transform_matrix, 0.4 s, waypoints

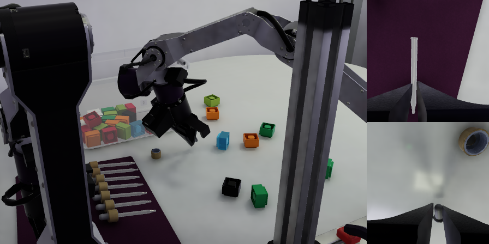R 399 -61 32, 16 -38 -91, 97 24 7, 10. L 213 292 15, 0 0 -100, -100 -1 0, 5. Camera -355 355 518, 79 -42 -46, -47 -88 0
right matrix: -0.193 0.969 0.157 0.399 0.893 0.240 -0.382 -0.061 -0.407 0.067 -0.911 0.032; gripper: 0.010
left matrix: 0.006 -1.000 0.004 0.213 -1.000 -0.006 -0.003 0.292 0.003 -0.004 -1.000 0.015; gripper: 0.005

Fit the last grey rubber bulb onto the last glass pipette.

right matrix: -0.179 0.971 0.156 0.399 0.896 0.227 -0.383 -0.062 -0.407 0.071 -0.911 0.053; gripper: 0.000
left matrix: 0.008 -1.000 0.008 0.213 -1.000 -0.008 0.002 0.293 -0.002 -0.008 -1.000 0.021; gripper: 0.000
